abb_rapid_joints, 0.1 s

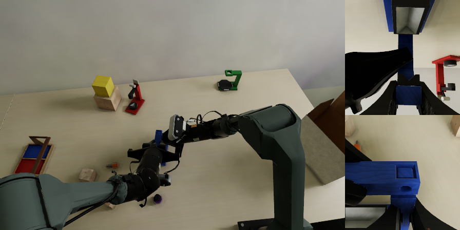R joints 16 131 -59 -79 -52 28, 359 -24 55, 17 85 -50, 98 -19 1, 12. L joints -62 114 -54 94 38 45, 315 -10 104, 78 -15 -60, 18 98 -2, 21. Camera 4 -34 723, 57 -5 -82, -9 -100 0
T_ROB_R: MoveAbsJ [15.6,131.0,-59.0,-79.4,-52.0,27.9], vmax, fine, tool0;
T_ROB_R: g_MoveTo 12.1;
T_ROB_L: MoveAbsJ [-62.1,113.7,-54.5,94.0,38.1,45.4], vmax, fine, tool0;
T_ROB_L: g_MoveTo 21.4;

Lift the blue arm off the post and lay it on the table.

T_ROB_R: MoveAbsJ [15.4,131.0,-59.1,-79.6,-52.8,27.7], vmax, fine, tool0;
T_ROB_R: g_MoveTo 0.0;
T_ROB_L: MoveAbsJ [-61.8,113.7,-54.4,93.4,37.6,45.9], vmax, fine, tool0;
T_ROB_L: g_MoveTo 7.8;
